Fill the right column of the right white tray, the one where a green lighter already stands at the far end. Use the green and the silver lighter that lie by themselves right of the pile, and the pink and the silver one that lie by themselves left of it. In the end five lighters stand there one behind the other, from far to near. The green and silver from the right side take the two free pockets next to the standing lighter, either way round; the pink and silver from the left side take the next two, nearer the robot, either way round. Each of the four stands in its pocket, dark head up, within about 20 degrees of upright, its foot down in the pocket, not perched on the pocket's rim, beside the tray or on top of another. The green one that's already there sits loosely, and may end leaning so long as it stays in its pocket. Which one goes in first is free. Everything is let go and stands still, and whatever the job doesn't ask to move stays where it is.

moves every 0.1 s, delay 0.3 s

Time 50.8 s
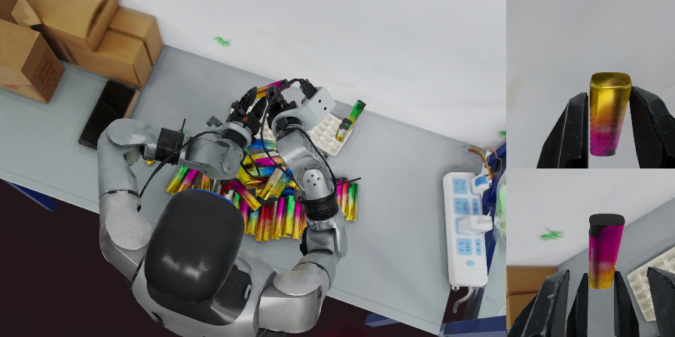C573 R511771362488558581555571457042e532773291 L504781368540524589446428544019e443754332

R501507513e485504504 L498504499
R502506512 L496506500
R505507510 L497503501
R501504507501501499460 L498502501e503490502
R499502504501500500460 L498501501e503488502
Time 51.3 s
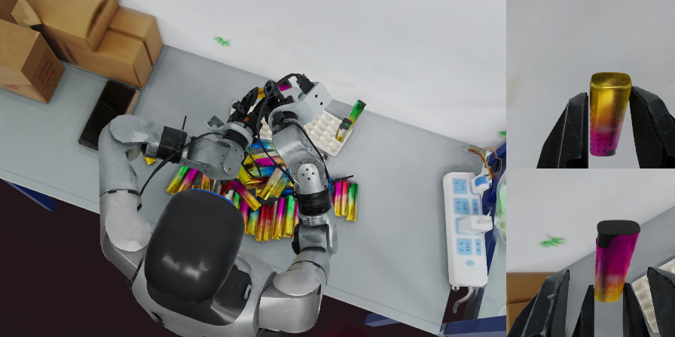C573 R511774367490558581555571456042e528774293 L504780367541523588446428544019e444751333

R499500502501500500473 L497502500
R499500501500500500481e494502501 L497503500
R500500500500500500482e495502501 L498502500
R502500500500501500482 L498502500
L499502500499500501531
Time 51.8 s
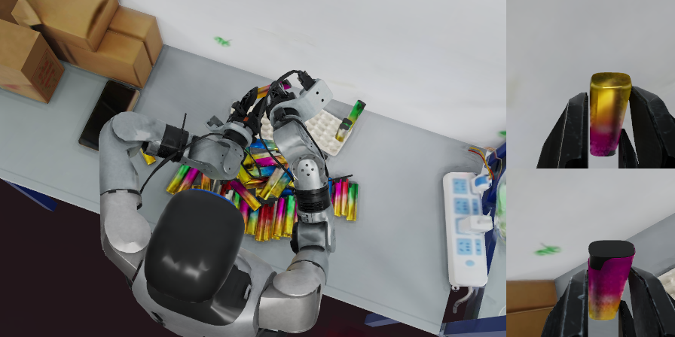C573 R511775369490557582555571457020e528774293 L504780367540523589445428543019e445749333

L499502500499500501531
L499502500499500501525
L499501500500500501506
hold
hold
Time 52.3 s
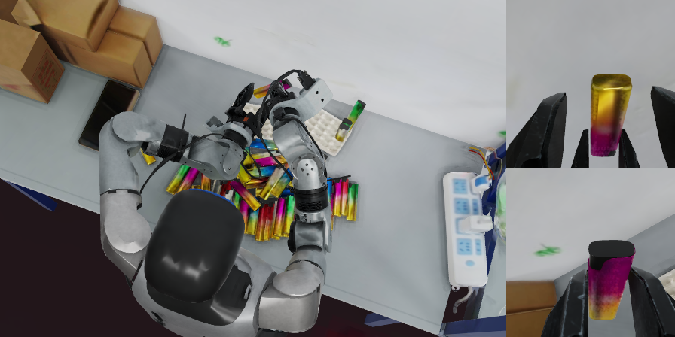C573 R511775369491557582555571456020e526774293 L504781367540523589445428543048e445749333

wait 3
R503498502
R507496504 L499500500
R514494506 L492501498496495498489
R519492507500499499490 L485502495492491495489
R519497501500500493490 L473504490486482490493
R518502495500501487490e501502497 L466507485481477487500e487502498
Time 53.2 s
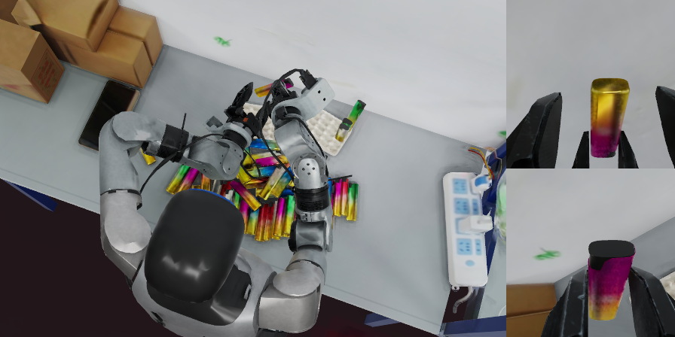C573 R514774370492557582555571456020e527774293 L503781367539524589446428543045e444749333

R518509486500503479490e499511489 L455510480475469483500e484499497
R523514480501505472490 L448512476471465481500
R527516474501506465490 L441517472466460479500
R526517472501505461490 L434526469463457479500
R526517471501505459490 L429536466460455479500
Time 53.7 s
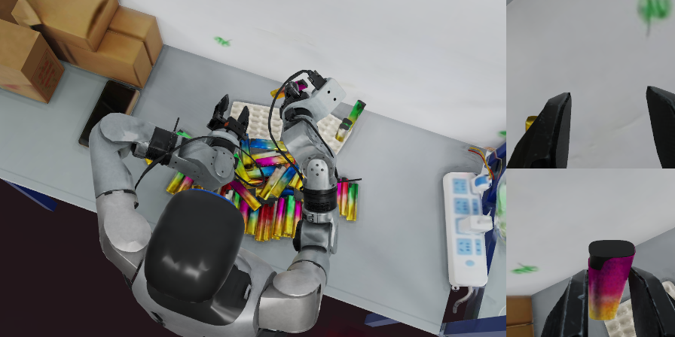C573 R522777366506558582567558454020e530775290 L488782362514543589419453535038e437747332

R526518471502505458490 L437529466463457478500
R525518476502505461490 L446526468466461479500
R525518480503505464490 L452525470469464480500
R522518488502504471490 L463526474474471483500
R521519492501504476490 L469527478478476486500
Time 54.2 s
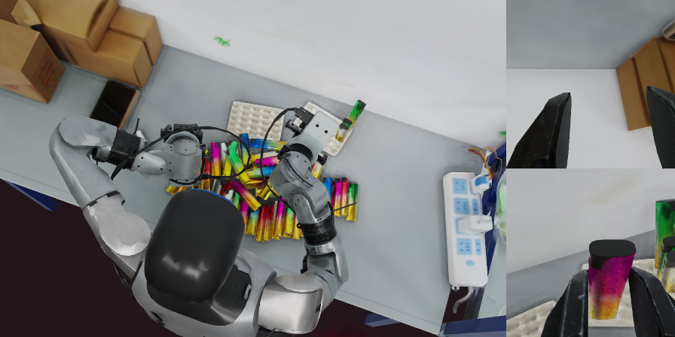C573 R533787353542543579584513448020e533780279 L457792351484583554401490487038e423738325

R516516498501503485490 L481525485485485491500
R513513500501502491490 L487521490490490494500
R509508501500501496490 L494515493495496497500
R506505500 L495510495496498499500
R505502499e497502498 L497506496
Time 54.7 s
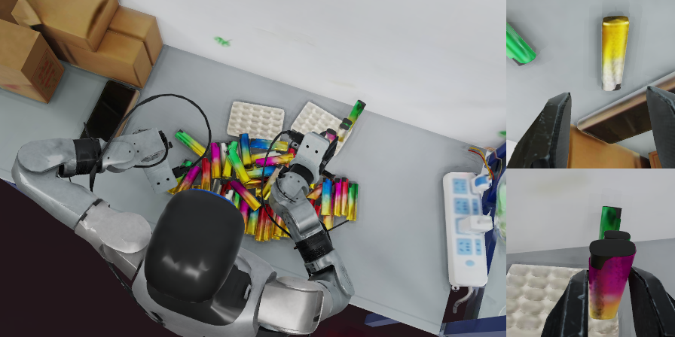C573 R540794350556527579583489445020e535782272 L445801344489596525410501456038e412736315

R504501499 L497504496
R506500498 L498504496
R505500499 L498504496
R504500499 L498504496
R504500499 L498504496
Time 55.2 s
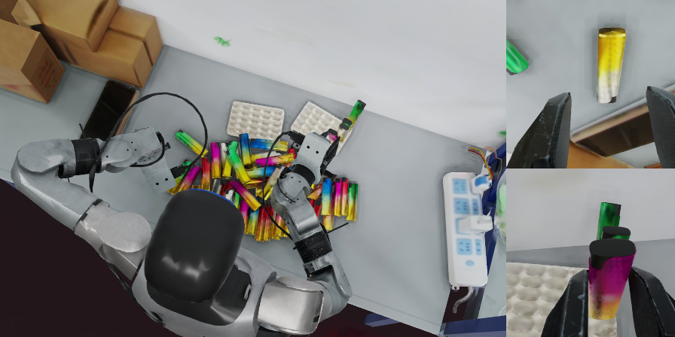C573 R540795351556526579583488445020e534783272 L444803344490597523411501455038e412737315

R504501499 L498504496
R504500499 L498504496
R504500499 L498504496
R504500499 L499503496
R504501498 L499502498
R504501499
R503501499
R503500499
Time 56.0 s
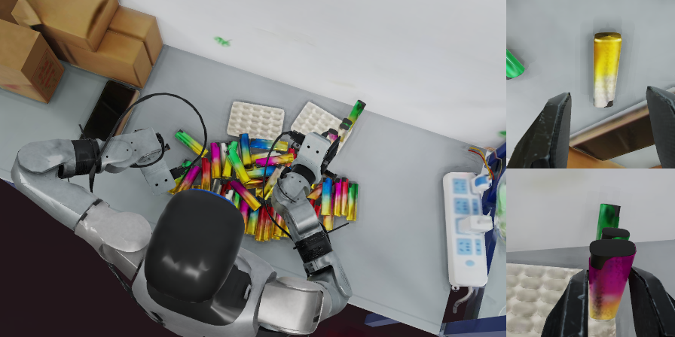C573 R541795351556526579583488445020e534783271 L444803343489597522411500455038e412737315

R503500499
R502500499
R502500499
R502500499
R502500499
R502500499
R502500499
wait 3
R500502501499500498490 L500504500
R500503502498501497490 L499508501
R500507504495501494490 L498515503
R499509506494501492490 L497520507
R498510507493500490490 L496524508
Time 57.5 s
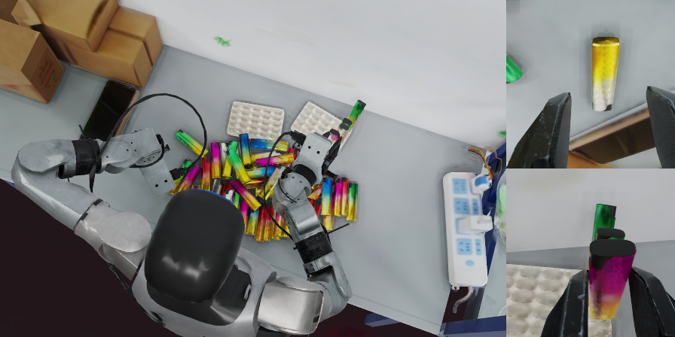C573 R542796351557526578582486444020e534783272 L444805342489597520411500455038e412738316

R499511507493501490490 L496524509
R499509505494501492490 L496518508
R499508503496501495490 L497513507
R498506502498500498490 L497507506
R499505502 L499504504
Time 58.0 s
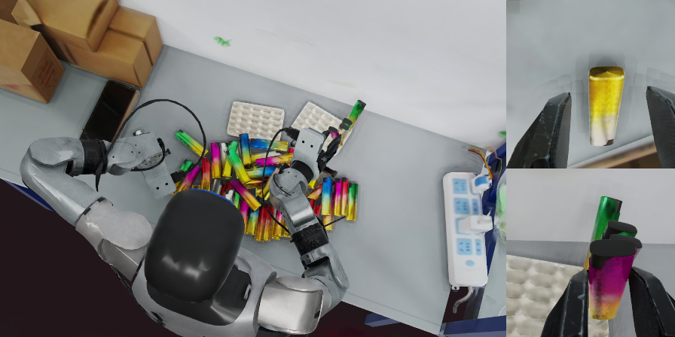C573 R541799353561525575579472445020e533782275 L443815344489597520411500455038e414741318

R498502502 L499501503502500501462
R497502501 L499501501501500501462
R496502501501499501490 L498501500501500501476
R495502501 L499501500500500500481
R497502500502499505490 L499501500500500501481
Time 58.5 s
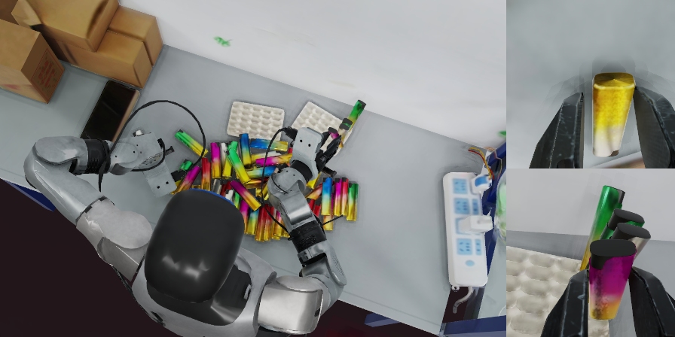C573 R542801353563525574577469445020e532782276 L442817346490597522411501454019e415743319

R499503500502499507490 L499501499500500501481
R500503500503498511490
R502503501504499513490
R503503500504499513490
R504504500503499512490
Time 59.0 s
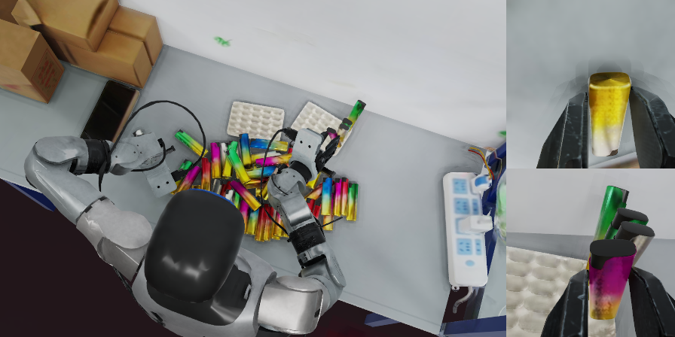C573 R541801353560526575580476445020e532783275 L442817346489597522411501454019e415743319

R504505499502499512490
R505506498501499512490
R504507498500500511490
R504507498500500509490
R502505498500500506490
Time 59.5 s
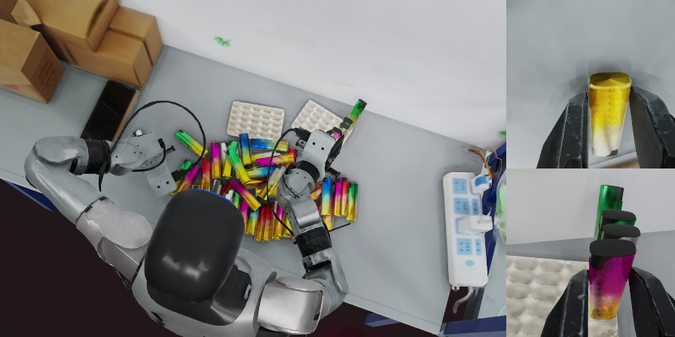C573 R544801353555530578583493444020e533783273 L442817346489597522411501454019e415743319

R501503499500500504490
R500502499
R500502500
R500502500
R500502500
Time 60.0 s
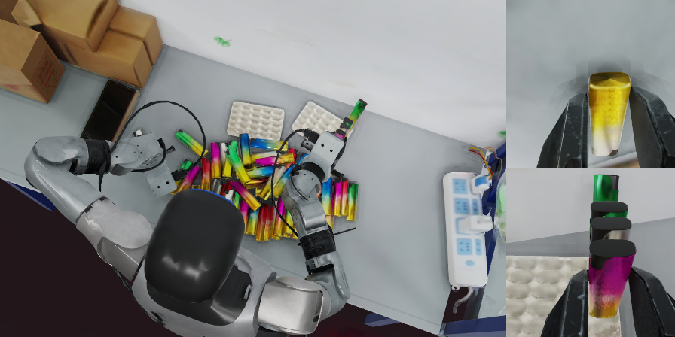C573 R545802353553534578583499444020e534783272 L442817346489597522411501454019e415743319

R500502499
R500502499
hold
R499502500
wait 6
R500501500500500500523 L499496500
R500501500500500500523 L499492500
R499500499500500500519 L499480500
R498498498 L501470501
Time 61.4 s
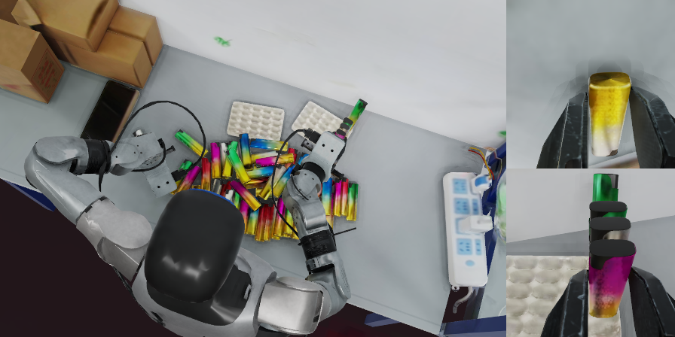C573 R545802353552535578583500444023e534783271 L442817346489597522411500454019e414742319

R494493492 L509461503504505501490
R490487487 L516458505507510504490
R487480484 L528457510514519508490
R485476484501499501500 L535458516519524512490
R483472491501498506500 L546464521526531515490
